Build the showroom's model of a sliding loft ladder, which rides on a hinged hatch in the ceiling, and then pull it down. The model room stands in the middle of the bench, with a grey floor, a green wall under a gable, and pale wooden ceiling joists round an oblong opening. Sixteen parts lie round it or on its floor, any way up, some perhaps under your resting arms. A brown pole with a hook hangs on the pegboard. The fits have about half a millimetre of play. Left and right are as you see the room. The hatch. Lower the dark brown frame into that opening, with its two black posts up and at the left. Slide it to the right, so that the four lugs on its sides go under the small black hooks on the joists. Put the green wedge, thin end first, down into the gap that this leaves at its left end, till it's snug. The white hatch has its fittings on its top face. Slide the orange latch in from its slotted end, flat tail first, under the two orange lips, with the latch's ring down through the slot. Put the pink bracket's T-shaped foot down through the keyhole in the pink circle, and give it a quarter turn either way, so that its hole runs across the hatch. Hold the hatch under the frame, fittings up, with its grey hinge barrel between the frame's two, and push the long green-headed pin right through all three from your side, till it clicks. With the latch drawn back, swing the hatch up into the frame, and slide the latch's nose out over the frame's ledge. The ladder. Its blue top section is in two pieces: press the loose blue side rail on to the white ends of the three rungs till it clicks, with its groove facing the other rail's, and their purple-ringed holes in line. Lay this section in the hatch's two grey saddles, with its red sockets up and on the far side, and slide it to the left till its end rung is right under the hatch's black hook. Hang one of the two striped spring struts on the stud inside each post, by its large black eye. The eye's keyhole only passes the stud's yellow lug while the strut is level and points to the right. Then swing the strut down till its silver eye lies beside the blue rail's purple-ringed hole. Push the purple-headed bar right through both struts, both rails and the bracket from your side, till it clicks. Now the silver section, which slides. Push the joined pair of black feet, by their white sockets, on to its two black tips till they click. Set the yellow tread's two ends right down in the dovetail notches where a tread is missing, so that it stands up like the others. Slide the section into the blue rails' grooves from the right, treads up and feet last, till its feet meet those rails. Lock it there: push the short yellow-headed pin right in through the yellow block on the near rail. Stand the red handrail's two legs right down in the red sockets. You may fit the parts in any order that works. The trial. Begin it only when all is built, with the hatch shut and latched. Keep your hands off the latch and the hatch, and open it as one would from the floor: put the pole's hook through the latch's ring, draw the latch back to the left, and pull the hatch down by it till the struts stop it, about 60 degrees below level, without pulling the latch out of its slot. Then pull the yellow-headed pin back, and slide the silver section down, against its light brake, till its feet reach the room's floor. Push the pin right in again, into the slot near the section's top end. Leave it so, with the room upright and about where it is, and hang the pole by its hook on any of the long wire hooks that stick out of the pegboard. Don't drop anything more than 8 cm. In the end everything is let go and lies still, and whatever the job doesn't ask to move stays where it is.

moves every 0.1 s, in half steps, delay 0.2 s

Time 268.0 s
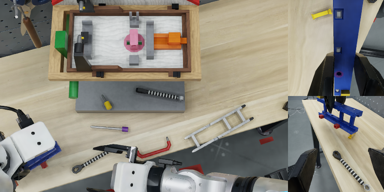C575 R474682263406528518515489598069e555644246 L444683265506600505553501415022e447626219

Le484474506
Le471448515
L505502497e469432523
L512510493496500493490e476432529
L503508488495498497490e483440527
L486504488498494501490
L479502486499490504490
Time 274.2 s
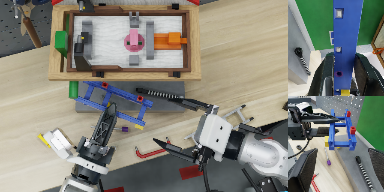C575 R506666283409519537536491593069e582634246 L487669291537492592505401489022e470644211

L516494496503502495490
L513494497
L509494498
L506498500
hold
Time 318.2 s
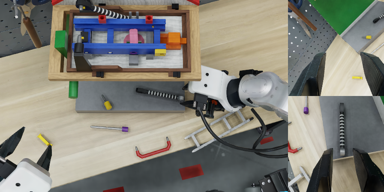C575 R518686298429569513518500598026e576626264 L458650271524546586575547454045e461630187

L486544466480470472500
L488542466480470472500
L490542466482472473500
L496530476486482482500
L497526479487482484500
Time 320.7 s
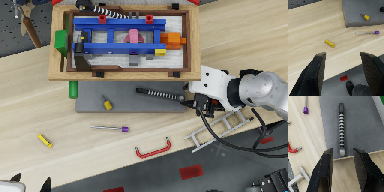C575 R518686298429569513518500598026e575626264 L454666259510561578599500488045e470632183

hold
R491508502
R485514502
R484516506
R490510506
R493510504
R491510502
R487512501
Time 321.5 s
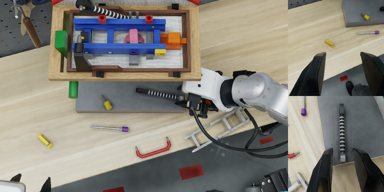C575 R516689299429569514519500598026e572628265 L454666259510561578599500488045e470632183

R487512503
R489512503
R495506503
hold
hold
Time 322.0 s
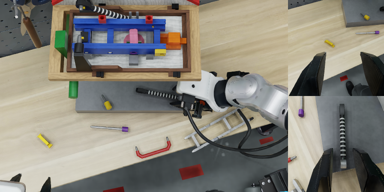C575 R513691299429569514519501598026e570630265 L454666259510561578599500488045e470632183

hold
R498500500500498500474
R498500500500500500474
R500502500500500500488
R499502498500500500494
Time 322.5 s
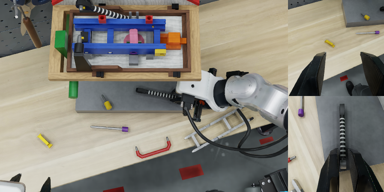C575 R513691299429569513519500598006e569630265 L454666259510561578599500488045e470632183

R499502498500500502494
R499502498500500500494
hold
hold
hold
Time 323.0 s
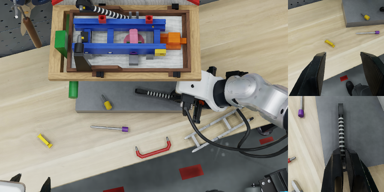C575 R513691299428569513519500598006e570629265 L454666259510561578599500488045e471632183

hold
R503486497 L518504511509498488500
R504470493 L536506521517494475500
R499458489 L546508530521492466500
R493458488 L548506531519494466500
R491468494 L534504521514496477500
R485480492498500510494 L527502515511496482493
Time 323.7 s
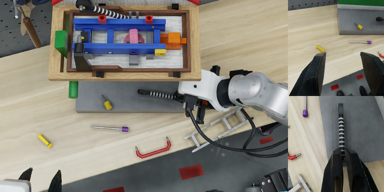C575 R514686297430570513517500598006e573627265 L460667263514551585599485492045e475635184

R480488489497500514494 L521500514508496485493
R480490489496502516494 L519500513508498485495
R482490491497502514494 L518500511507498487500
R483492494499502512494 L516500508507500489500
R483492494499502512494 L518500509507500489500
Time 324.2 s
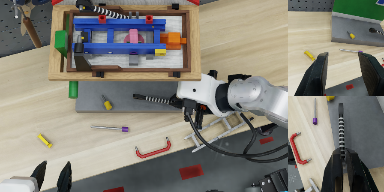C575 R512684294426566510517503599006e574627264 L463667265515544588597476495038e478637185

R485492494499502512494 L518500511505500489500
R486492497499502510494 L518500511505500489500
R489492501500502508494 L515500508504500493500
R495494505 L511500505
R499494506 L509498504
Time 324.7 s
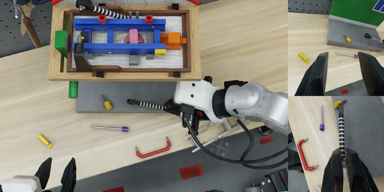C575 R509684292422562509516505599006e574628263 L465667267516541590596471496038e480638186

R497494505 L508500502
R497494505 L508500502
R497494503 L508500502
R497496503 L508500502
L504500501
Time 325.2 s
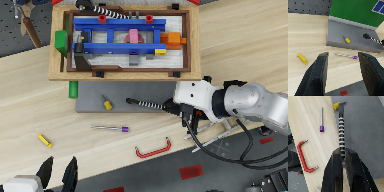C575 R509684292422561510516505599006e574629263 L465667267516540590596471496038e480638186

hold
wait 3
Le474486489
Le449472483
Le433462481
L503498503e433460489
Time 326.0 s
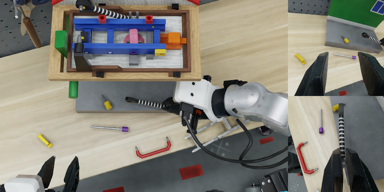C575 R508683293421561510517505598007e574629263 L466667267517541590596471495038e476636185

Le427454496
L497504497e421448503
L495506495e420446513
L493506494496496499500e422444523
L491506494496496499500e424444532
